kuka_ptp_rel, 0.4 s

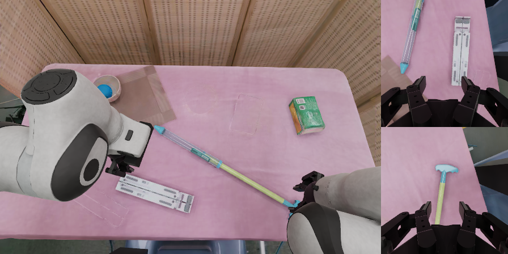R joints -10 -29 -2 -168 -1 140 54, 316 -311 164, 1 1 -100, -94 33 -1, 51. L joints -9 -17 -3 -149 -8 130 50, 397 153 216, -4 -9 -99, -98 20 2, 64. Camera 275 -8 762, 37 2 -93, 7 -100 1

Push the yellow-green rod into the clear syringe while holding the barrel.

R: PTP_REL {A1 -2.58, A2 8.99, A3 -1.64, A4 -0.78, A5 -0.02, A6 9.95, A7 1.70}
R: GRIP(51.0)
L: PTP_REL {A1 -1.70, A2 7.78, A3 -0.96, A4 4.02, A5 -2.71, A6 3.63, A7 3.52}
